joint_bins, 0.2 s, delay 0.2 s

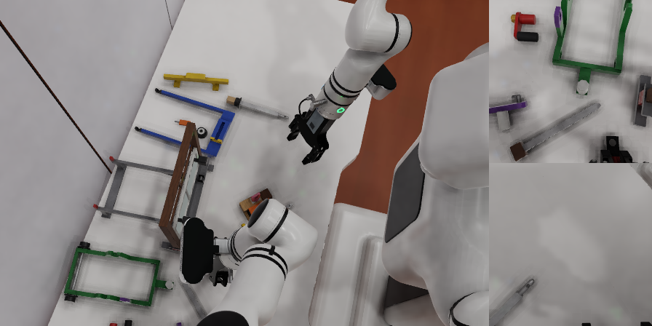R joints 53 73 5 122 -152 49 -112, 229 -146 63, 21 22 -95, -71 70 0, 53. L joints -69 -95 -9 -91 -47 65 59, 333 130 19, 32 10 -94, 29 -96 0, 13. Camera 227 260 949, 11 -36 -93, -96 -29 0

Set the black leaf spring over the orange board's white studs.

128 128 128 128 128 128 128 217 124 129 132 117 133 124 138 0
